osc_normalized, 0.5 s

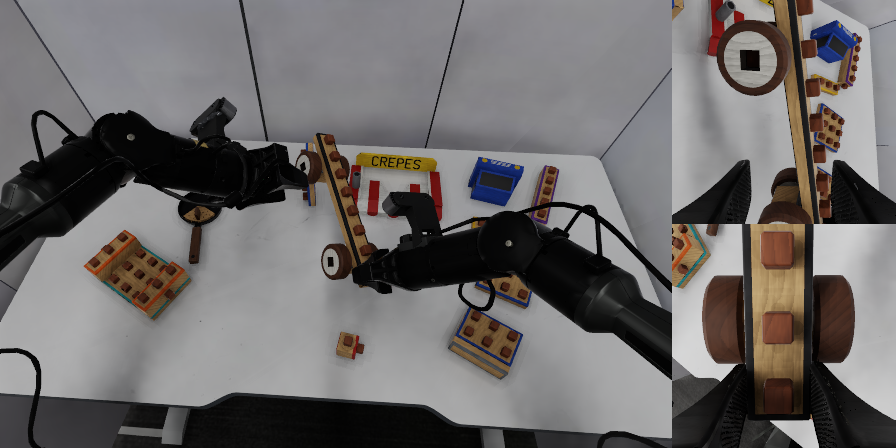R 283 -37 191, 21 62 -76, 41 -76 -51, 31. L 366 84 270, 39 -64 -66, -2 -72 69, 42. Camera 20 -8 695, 56 4 -83, 7 -100 0

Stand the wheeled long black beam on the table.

[0.042, -0.094, -0.148, -0.197, -0.080, 0.259, 1.00, -0.203, 0.420, -0.013, 0.322, -0.087, 0.109, 0.13]
